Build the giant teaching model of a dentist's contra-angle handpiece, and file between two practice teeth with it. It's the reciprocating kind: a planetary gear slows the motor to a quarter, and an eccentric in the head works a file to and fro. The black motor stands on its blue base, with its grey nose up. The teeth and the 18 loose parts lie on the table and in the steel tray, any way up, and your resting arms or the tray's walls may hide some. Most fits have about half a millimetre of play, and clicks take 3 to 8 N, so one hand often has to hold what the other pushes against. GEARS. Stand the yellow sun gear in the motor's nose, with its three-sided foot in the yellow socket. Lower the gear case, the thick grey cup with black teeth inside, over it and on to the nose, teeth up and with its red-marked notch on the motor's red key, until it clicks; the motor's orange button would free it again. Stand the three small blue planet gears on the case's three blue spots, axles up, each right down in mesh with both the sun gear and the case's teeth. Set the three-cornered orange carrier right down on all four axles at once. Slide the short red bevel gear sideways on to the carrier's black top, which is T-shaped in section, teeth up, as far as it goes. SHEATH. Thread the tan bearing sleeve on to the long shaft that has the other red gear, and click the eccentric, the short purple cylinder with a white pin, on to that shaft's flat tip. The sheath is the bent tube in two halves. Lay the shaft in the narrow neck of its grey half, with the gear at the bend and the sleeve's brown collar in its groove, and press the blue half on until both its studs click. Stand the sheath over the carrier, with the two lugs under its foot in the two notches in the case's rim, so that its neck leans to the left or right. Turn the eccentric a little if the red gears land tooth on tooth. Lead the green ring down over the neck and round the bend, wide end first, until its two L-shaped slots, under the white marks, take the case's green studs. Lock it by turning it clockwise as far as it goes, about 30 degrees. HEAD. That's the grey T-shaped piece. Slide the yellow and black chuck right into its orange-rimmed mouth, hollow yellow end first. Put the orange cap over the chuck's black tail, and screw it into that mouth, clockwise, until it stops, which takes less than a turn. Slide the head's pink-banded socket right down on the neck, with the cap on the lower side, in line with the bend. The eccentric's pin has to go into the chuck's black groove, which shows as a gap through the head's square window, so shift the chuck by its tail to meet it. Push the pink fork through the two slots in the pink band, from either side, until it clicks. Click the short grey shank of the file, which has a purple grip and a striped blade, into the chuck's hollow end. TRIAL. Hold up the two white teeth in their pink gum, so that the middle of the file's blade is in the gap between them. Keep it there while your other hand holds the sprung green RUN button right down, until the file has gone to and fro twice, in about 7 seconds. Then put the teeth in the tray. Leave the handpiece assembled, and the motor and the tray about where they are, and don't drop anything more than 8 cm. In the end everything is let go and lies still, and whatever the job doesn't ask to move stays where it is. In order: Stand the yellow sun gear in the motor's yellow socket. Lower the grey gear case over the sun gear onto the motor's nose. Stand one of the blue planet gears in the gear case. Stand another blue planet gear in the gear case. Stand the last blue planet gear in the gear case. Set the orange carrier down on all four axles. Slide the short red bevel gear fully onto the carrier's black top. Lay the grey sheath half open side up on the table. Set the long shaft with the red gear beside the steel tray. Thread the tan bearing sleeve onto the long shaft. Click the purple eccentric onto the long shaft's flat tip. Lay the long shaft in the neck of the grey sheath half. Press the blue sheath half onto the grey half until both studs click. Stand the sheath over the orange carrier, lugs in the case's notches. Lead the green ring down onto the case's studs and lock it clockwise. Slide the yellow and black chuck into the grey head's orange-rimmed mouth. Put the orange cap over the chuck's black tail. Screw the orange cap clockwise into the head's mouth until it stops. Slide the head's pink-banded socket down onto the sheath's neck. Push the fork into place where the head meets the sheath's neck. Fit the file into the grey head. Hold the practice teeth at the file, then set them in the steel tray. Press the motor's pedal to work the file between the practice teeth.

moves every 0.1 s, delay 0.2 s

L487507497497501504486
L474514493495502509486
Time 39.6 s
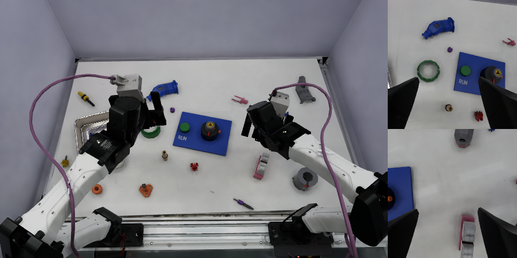C560 R560712369516569571596505474087 L466681371512538592598480496086

L464519490492502512490
L460521487491503514500
L462520485491505513500
L465522485490506513500
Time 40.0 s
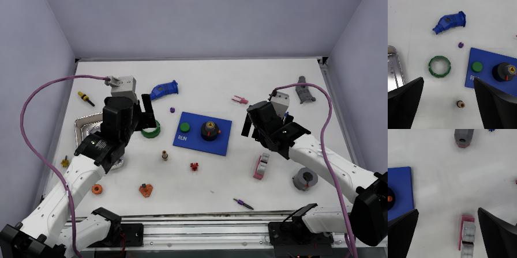C560 R560712369516569571596505474087 L458684369507544590599486499073

L465524484489506512500
L466523484489507511500
L467523485490506509500
L467523485490506508500
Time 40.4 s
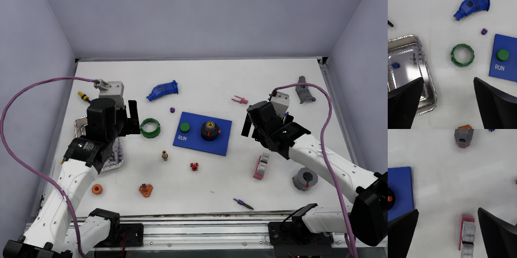C560 R560712369516569571596505474087 L445690366502553585600497500073

L468522485491506507500
L470520486491506506500
L469520486492505504500
L469520487492505503500
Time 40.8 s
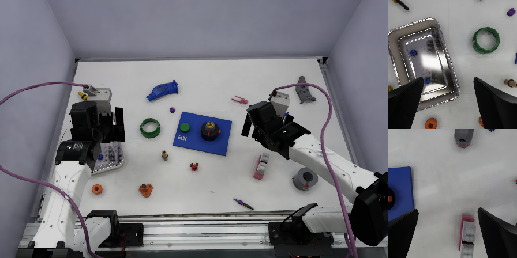C560 R560712369516569571596505474087 L432697362497562579600504501073

L469521488492505502500
L470523488492505501500
L470523489493505500500
L471522489495505499500
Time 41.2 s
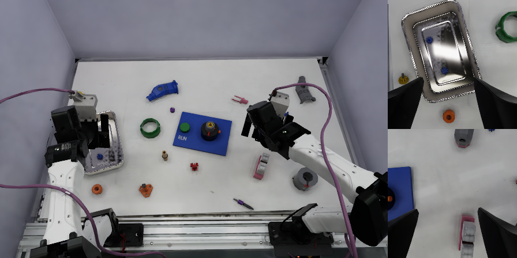C560 R560712369516569571596505474087 L420703357493567573600507503073

L471521490496505499500
L471520491498505498500
L471519492499505498500
L469518494501505497500
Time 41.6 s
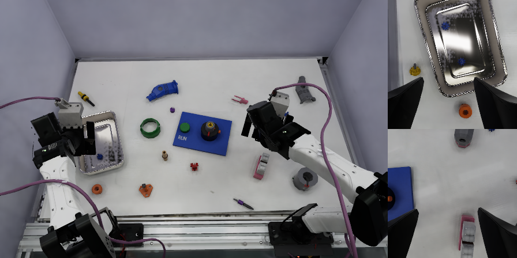C560 R560712369516569571596505474087 L408710353492573568600506505073

L470516496502506498500
L472514498504507498500
L481508501505507499500
L484504503506507500500
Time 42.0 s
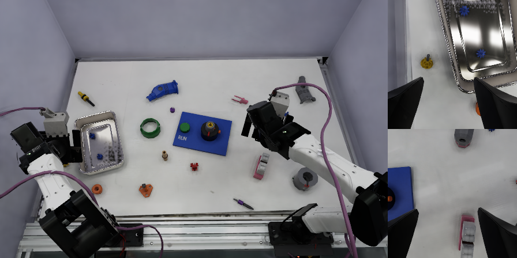C560 R560712369516569571596505474087 L396717348493576565600503507073

L486501505506507500500
L486501504506506500500
L487501504506505500500
L489497506506505501500
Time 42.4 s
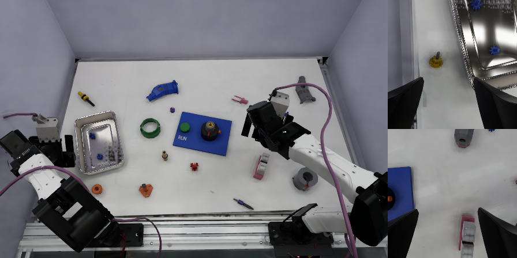C560 R560712369516569571596505474087 L391721346496575566600501505073

L491495507507504501500
L491495506506504500500
L491495506506503500500
L491496506505504500500
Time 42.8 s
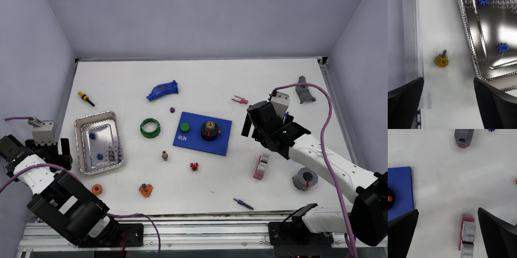C560 R560712369516569571596505474087 L387723345497575567600500505073

L493494507505504501500
L494492508505504501500
L495489508506503501500
L496489509506503501500
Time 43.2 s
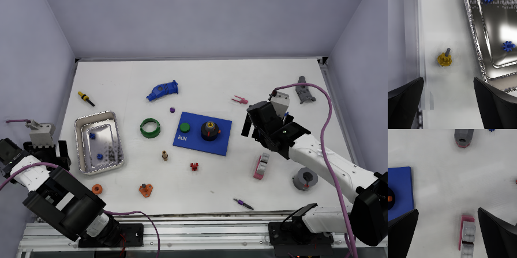C560 R560712369516569571596505474087 L386725344498575567600499504073

L496488508505502501500
L497489508505503501500
L497490508504502501500
L497493505503502501500
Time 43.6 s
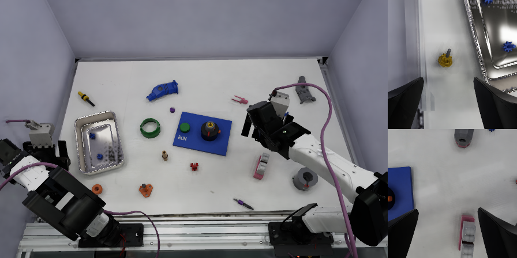C560 R560712369516569571596505474087 L385725345498573568600499503073

L496494504
L496495503
L494495503
L493496503
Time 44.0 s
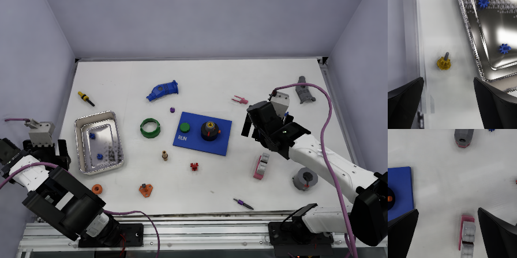C560 R560712369516569571596505474087 L386724346501572569600498501073

L493496503501499503500
L493496504502499503500
L493496504502499503500
L493496504502499503500
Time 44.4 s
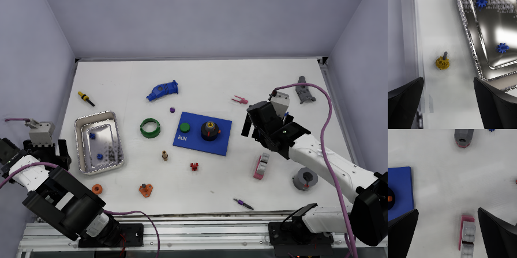C560 R560712369516569571596505474087 L387723346501572569600497501073

L493496503502499503500
L493485505504499511470
L493474507506500519470
L494469508508499526479
L503475502506498526500
L514495499502497522500
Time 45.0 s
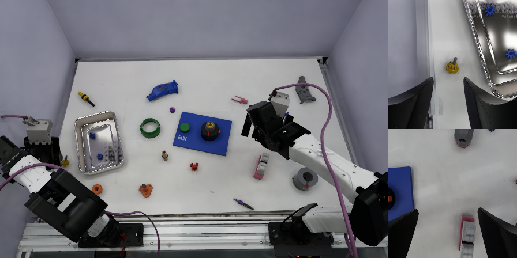C560 R560712369516569571596505474087 L382718348492567574599510501043

L517518495497495517500
L515538495487492509500
L511547496480490503500
L509552493476490498500
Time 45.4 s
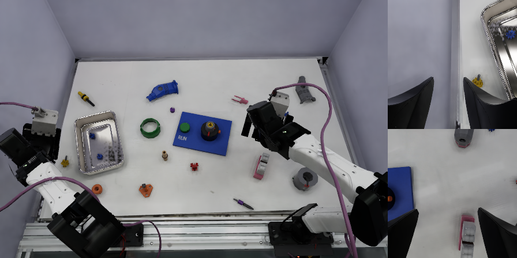C560 R560712369516569571597505474087 L381705354473552581591541503043

L508556486474490494500
L507548482477491493500
L509543481479492493500
L514543479480494492500
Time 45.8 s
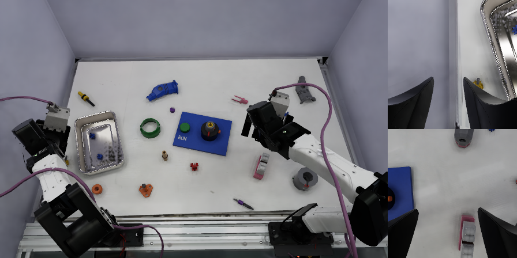C560 R560712369516569571597505474087 L380714358468561572589546501043

L517544477481495492500
L518541476482496492500
L518537476485496493500
L518536477486497493500
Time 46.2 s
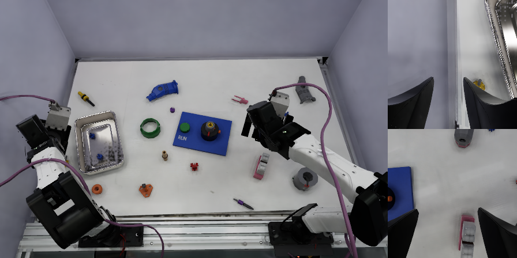C560 R560712369516569571597505474087 L379719359465568565589545500043

L519534477488497493500
L519535478489497493500
L519535478489498493500
L520534477489498493500
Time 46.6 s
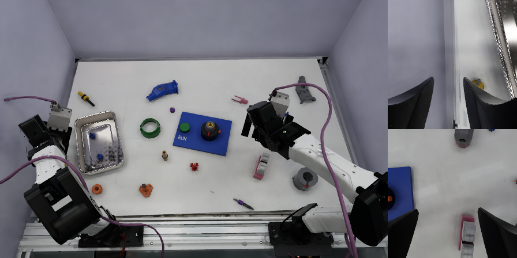C560 R560712369516569571597505474087 L378722358465570562589545500043

L521535476489498493500
L522533475489498493500
L522533474488498493500
L523534473488498492500
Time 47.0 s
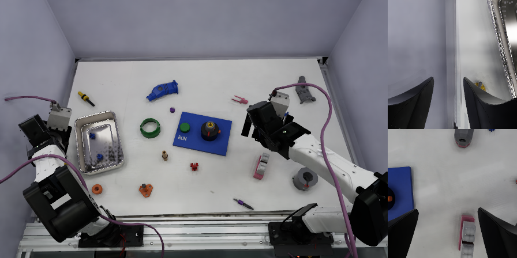C560 R560712369516569571597505474087 L378722359464569563589545501043

L523535473488498492500
L522532475488499492500
L517524479490499494500
L511513485494499496500
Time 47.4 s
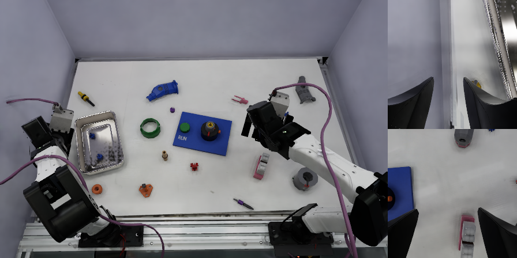C560 R560712369516569571597505474087 L380726357465572561590543500043

L506506491497499498500
L503501495
hold
hold
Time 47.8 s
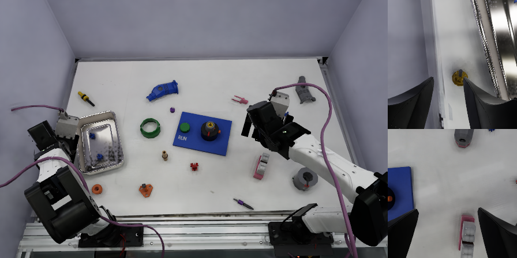C560 R560712369516569571597505474087 L383730353468577555592539498043

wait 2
L500507500
L500513500500501499500
L500514500
L498513503
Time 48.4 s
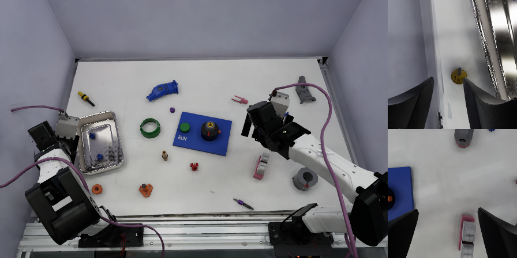C560 R560712369516569571597505474087 L384731352468578554592539498043

L497512505
L497512505
L497511505
L496507505
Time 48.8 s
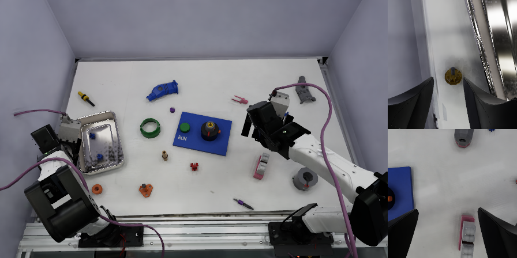C560 R560712369516569571597505474087 L385735351469579553592538498043

L496507506
L496508505
L497509505
L498507504
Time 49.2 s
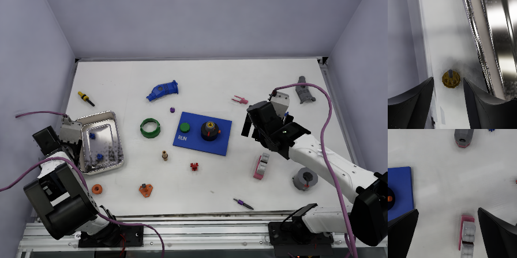C560 R560712369516569571597505474087 L384737351469578554592538498043

L497504504
L497502505
L497502504
L498503503
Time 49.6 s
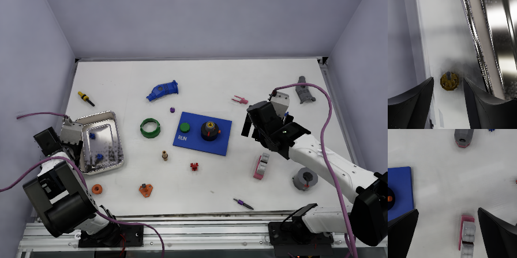C560 R560712369516569571597505474087 L384738351469578554592538498043

L498503503
L499502502
hold
hold
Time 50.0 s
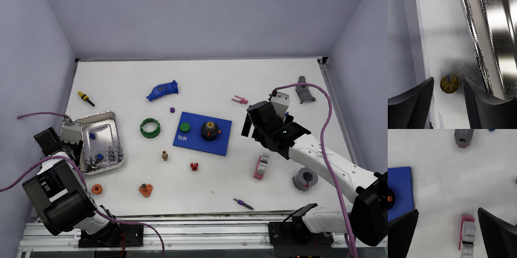C560 R560712369516569571597505474087 L384739352469578555592538498043

hold
hold
hold
hold
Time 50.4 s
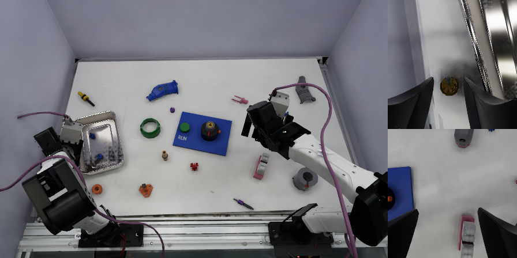C560 R560712369516569571597505474087 L384739353469577556592538498043

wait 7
L500500499500499499460
L500500499500499499460
L500500499500499499471
L501500500500500500481
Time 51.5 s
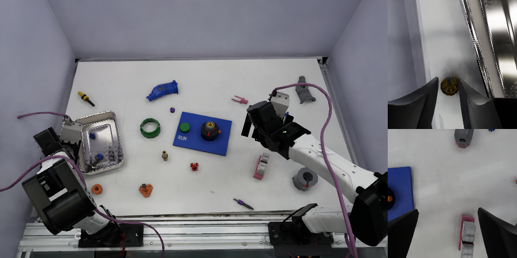C560 R560712369516569571597505474087 L384739353469577555592538498024

L501500500500500500481
L501500500500500500481
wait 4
R499498499500495506500 L500490500
R497496499501491513500 L500480500
R495495498502487517500 L508467502503501498490
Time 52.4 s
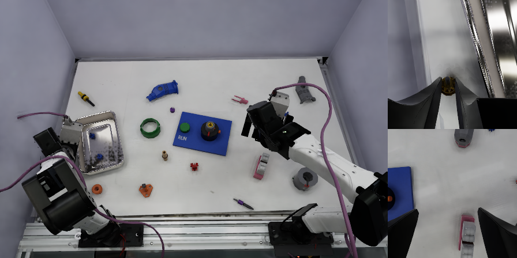C560 R560712369515569571597505474087 L384739353469577555592538498019

R493490499505485519500 L514455507507503497490
R487488501507484517500 L515452511510504497490
R484489501508482515500 L527459514511507495490
R484489502509482513500 L537469514511510493490
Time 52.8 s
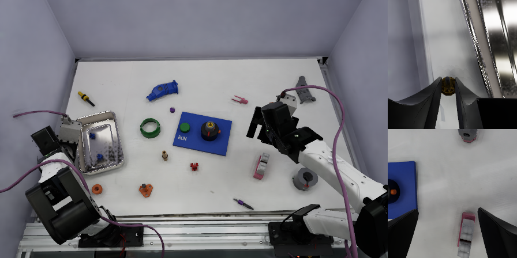C560 R562712367501571571597518481087 L386732351471577557593537498019

R485488502510482513500 L546473515511513492490
R486486503512482513500 L549475515511514491490
R486485503514482512500 L551480513509515491490
R486484503515481512500 L551486511508515490490
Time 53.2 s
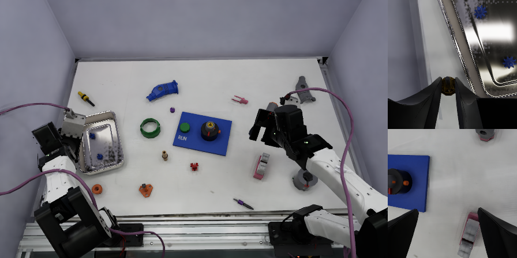C560 R560712366484568572595530493087 L395723355479571567593535493019

R485483502516481511500 L552490510506516490490
R485481503518480510500 L553490509506516490490
R485481502518481509500 L550489509506516490490
R486480502520480508500 L550489509506516490490
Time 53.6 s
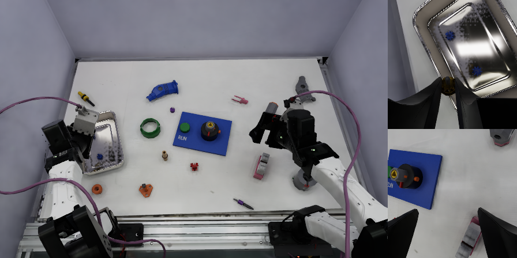C560 R559712366469560574592539507087 L409718359494566575593530481019

R486479502521480507500 L550490509506517490490
R487479502521481506500 L549491509505516491490
R487478502522481505500 L550490509505517491490
R487478501523481504500 L549487511506517491490
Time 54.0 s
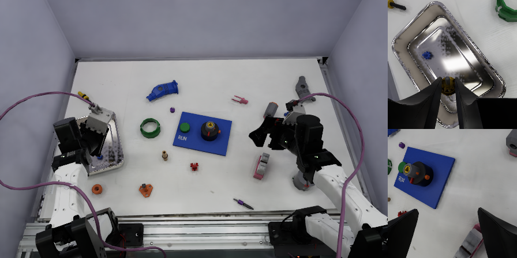C560 R558711366456549575587544523087 L423715361511562577591525467019

R488479500522482503500 L546486511507516491490
R489478500523481502500 L547485513508516491490
R489477499524481502500 L548484514507517490490
R490479499523482501500 L547486513507517491490
